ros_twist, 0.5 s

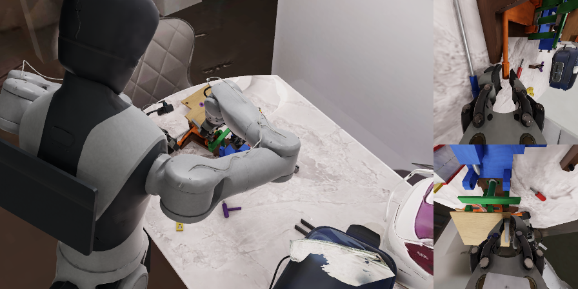R 478 -4 121, 20 33 -92, -98 14 -16, 11. L 437 108 34, 26 -72 -64, -20 -69 70, 14. Camera -613 -669 1398, 60 35 -72, 50 -87 0

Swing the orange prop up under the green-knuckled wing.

right_twist: {linear: {x: -0.005, y: -0.007, z: -0.013}, angular: {x: 0.00, y: 0.00, z: 0.00}}
right_gripper: {position: 0.000}
left_twist: {linear: {x: 0.001, y: 0.000, z: 0.000}, angular: {x: 0.00, y: 0.00, z: 0.00}}
left_gripper: {position: 0.011}
